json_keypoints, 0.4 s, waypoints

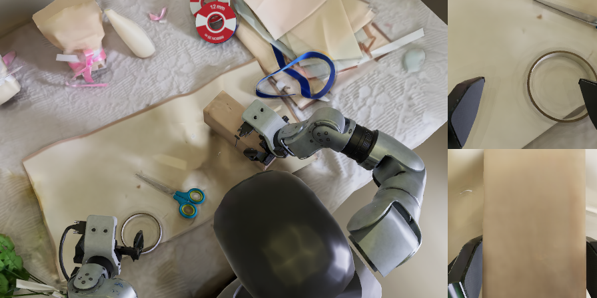R 292 -140 40, 49 19 -85, 33 -94 -1, 66. L 257 193 49, 58 -43 -70, -58 -81 2, 82. Camera -2 105 961, 32 -18 -93, -49 -87 0
{"right": {"points": [233.1, -162.5, 142.8, 277.4, -99.7, 41.1, 306.0, -180.5, 39.8]}, "left": {"points": [188.0, 244.9, 132.7, 227.5, 152.1, 50.1, 286.7, 234.9, 48.1]}}

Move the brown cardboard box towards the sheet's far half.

{"right": {"points": [233.1, -162.9, 142.3, 279.1, -104.6, 40.5, 304.8, -177.1, 39.7]}, "left": {"points": [188.0, 245.1, 132.7, 227.3, 152.2, 50.1, 286.6, 234.9, 48.0]}}
